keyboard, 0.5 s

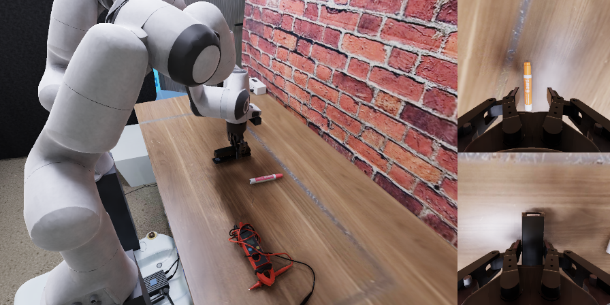R 31 655 863, 2 100 1, 43 0 -90, 36. L -15 603 1149, 1 100 -2, -73 0 -68, 47. Camera 688, 0 61 79, 100 0 0

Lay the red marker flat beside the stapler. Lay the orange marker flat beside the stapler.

R> z22 L> s1
